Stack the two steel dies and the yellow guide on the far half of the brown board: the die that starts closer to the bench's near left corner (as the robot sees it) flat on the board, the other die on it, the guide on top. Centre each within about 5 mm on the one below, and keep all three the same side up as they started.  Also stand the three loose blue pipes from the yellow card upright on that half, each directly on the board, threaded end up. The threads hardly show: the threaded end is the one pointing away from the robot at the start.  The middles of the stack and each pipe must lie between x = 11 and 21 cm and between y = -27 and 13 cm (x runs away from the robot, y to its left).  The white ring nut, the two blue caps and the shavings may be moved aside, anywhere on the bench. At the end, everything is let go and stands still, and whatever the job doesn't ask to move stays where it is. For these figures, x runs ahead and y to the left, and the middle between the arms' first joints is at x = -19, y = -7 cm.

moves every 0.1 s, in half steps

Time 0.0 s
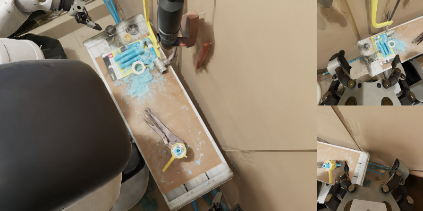C581 R560718209559557557567505426121e448707161 L451717369579561504508496400121e354674303

L496534507500502516460
L493568512499506532460
L492594516499508544468
L491606518500510551487e513466603
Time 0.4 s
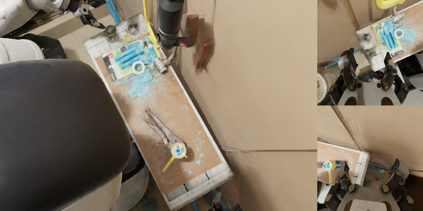C581 R560718209559557557567505426121e448707161 L449732372562578502506498400079e356672314

L491610518499510553500e525464615
L486612515498512555500
L489596514498510546500
L495578513501508538500
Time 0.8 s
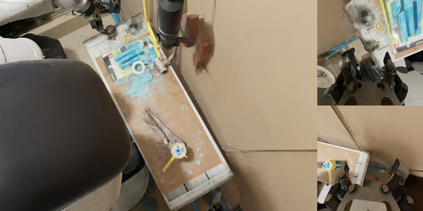C581 R560718209559557557567505426121e448707161 L446753375531595498500498400077e363667334

L498544508499504521500
L502512504500502504500
hold
hold
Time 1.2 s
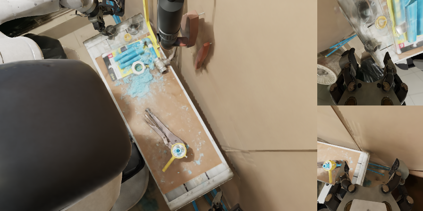C581 R560718209559557557567505426121e448707161 L446756376526597498499498400077e367668339

hold
L510526499
L520552498
L514552497
L505540499
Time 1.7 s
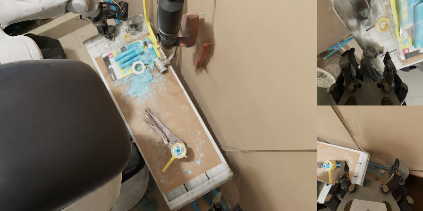C581 R560718209559557557567505426121e448707161 L448765376526597498499498400077e370671340

L502528501
L500518500
L502508501500500500460
L500502500500500500460
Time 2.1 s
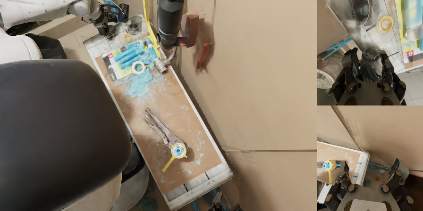C581 R560718209559557557567505426121e448707161 L448768376526597497499498400057e371672340

L500500500500500500470
L500500500500500500484
L500500500500500500484
L500500500500500500484
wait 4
L501466498
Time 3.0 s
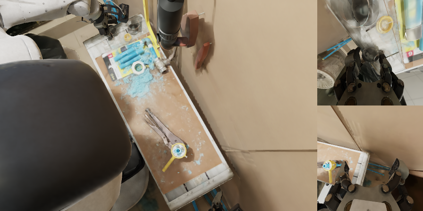C581 R560718209559557557567505426121e448707161 L448767375526597497499497400050e370672340

L501432498
L517426464502508497490
L529438424501514494490
L539464393497518493490
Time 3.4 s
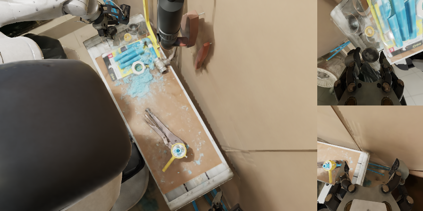C581 R560718209559557557567505426121e448707161 L452754365528596496493498400050e366668338

L544484384498520492490
L551494379499520495490
L557496381498520496490
L570496390499520497490
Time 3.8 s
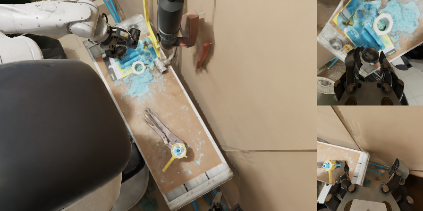C581 R560718209559557557567505426121e448707161 L463753343530595491480497402050e369671338

L578500397501518498490
L589500402500516500490
L596502406499516502490
L601502409500516500490
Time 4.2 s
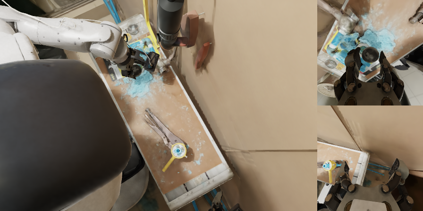C581 R560718209559557557567505426121e448707161 L479755324527596489469498405050e384685339

L601502409502514501490
L601502409501514503490
L601502409499514502490e623550481
L589506421499512502490e610530487
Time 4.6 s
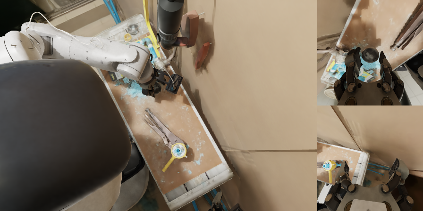C581 R560718209559557557567505426121e448707161 L498756306524596487461497408050e405698334

L575510433503512502490
L545528459502508501490
L518544481
L500548500e507494511
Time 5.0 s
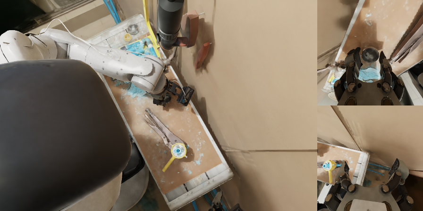C581 R560718209559557557567505426121e448707161 L506762299523596486457497410050e416701331

L499538497e508492514
L500526504
L501516503
L500508500
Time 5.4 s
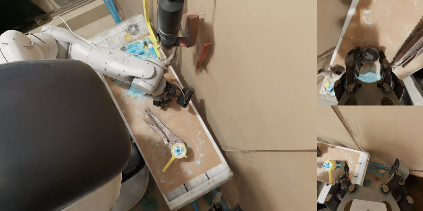C581 R560718209559557557567505426121e448707161 L506767299522597487457498410050e417700332

hold
hold
hold
hold
L500500500500500500515
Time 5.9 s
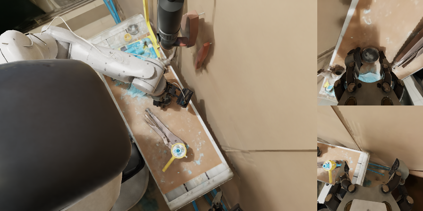C581 R560718209559557557567505426121e448707161 L506767299522597487457498410051e417700332

L500500500500500500515
L500500500500500500512
hold
hold
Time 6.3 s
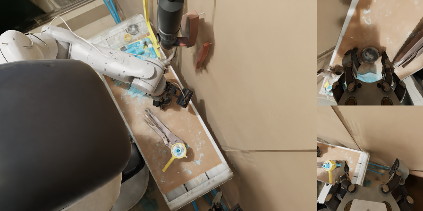C581 R560718209559557557567505426121e448707161 L506767299522597487457498410064e416700332

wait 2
L494468506500498500500
L488438509501494498500
L460438536500478493500
L426456558497466489500
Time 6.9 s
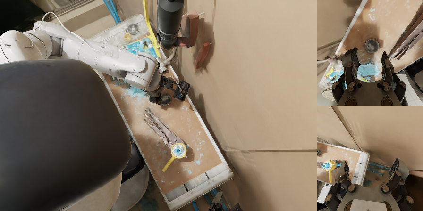C581 R560718209559557557567505426121e448707161 L501757303527596489467498406064e408697335

L402476574498460487500e364436545
L398482574498458487500e364420537
L398488581499456490500
L403490584499454490500
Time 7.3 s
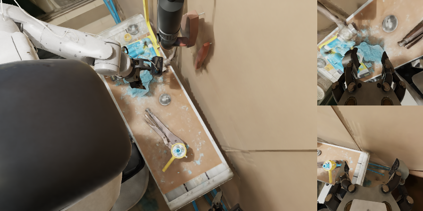C581 R560718209559557557567505426121e448707161 L483753319540592498499498400064e383682341

L411494591501452494500
L415500596500450496500
L429502600503448495500e430458461
L434504603504446498500e442486445
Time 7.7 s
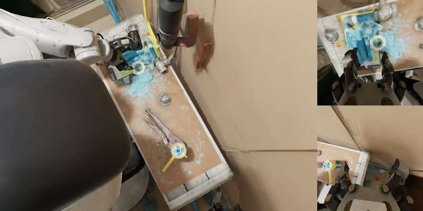C581 R560718209559557557567505426121e448707161 L469753339542589514535498406064e368670337

L444504602502446497500
L449506605502446497500
L469508607502448497500
L485508610502450497500
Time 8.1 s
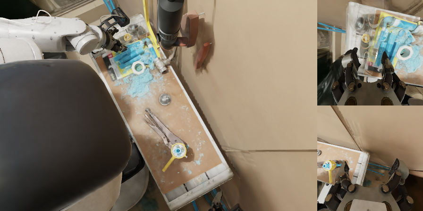C581 R560718209559557557567505426121e448707161 L461754360536588530567498426064e364673330

L522506595502464497500
L550506576502476497500
L565504555501488498500
L563504542501494498500
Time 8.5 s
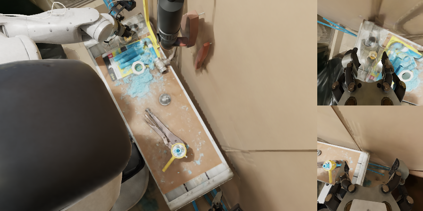C581 R560718209559557557567505426121e448707161 L469756374531588536578498438064e373682333

L539500524e536528505
L514500508e515518495
hold
hold
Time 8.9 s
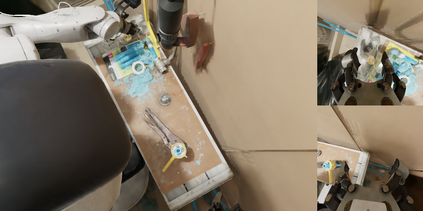C581 R560718209559557557567505426121e448707161 L473756376532587537579498438064e377685334

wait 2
L507522511
L511546521
L506548513
L502540504
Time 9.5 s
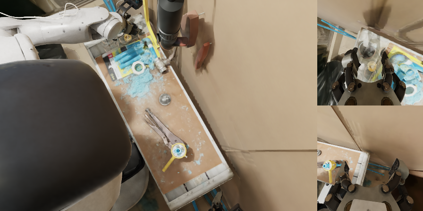C581 R560718209559557557567505426121e448707161 L474764379532587537579498438064e380688333

L503528499
L501518498
L501506498500500500470
L500502500500500500470
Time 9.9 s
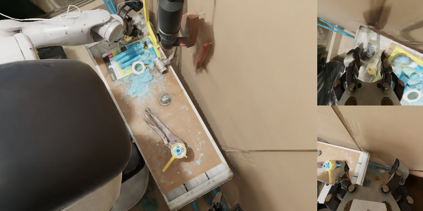C581 R560718209559557557567505426121e448707161 L474767379531587537579498438051e381689332

L500500500500500500480
L500500500500500500485
L500500500500500500485
L500500500500500500485
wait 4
L494466494
L486432489
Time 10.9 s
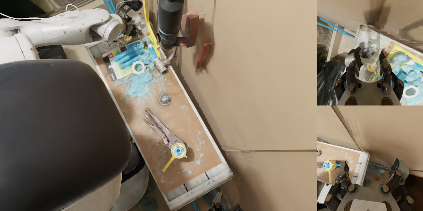C581 R560718209559557557567505426121e448707161 L473763378531588537579498439049e378687332

L453432462501510498490
L418452435500520500490
L430478402498534503490
L465482391501546503490e438440472
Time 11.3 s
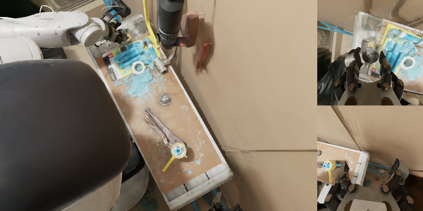C581 R560718209559557557567505426121e448707161 L462754363538588530566497425049e365676329

L504490388502554501490e470458496
L529494394500558500490
L542496395500558500490
L545496397500558500490
